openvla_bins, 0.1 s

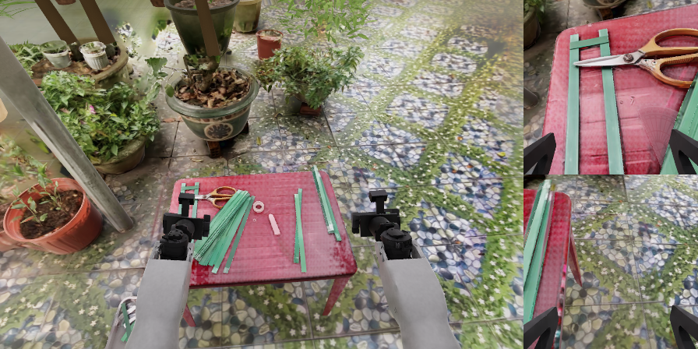R 344 126 829, 8 -24 97, 99 -9 -11, 89. L -230 139 837, -8 -20 98, 99 9 10, 89. Base. Camera 792, 0 -65 -76

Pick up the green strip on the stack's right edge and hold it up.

128 128 128 128 128 128 252 128 128 128 128 128 128 253 132 128 128
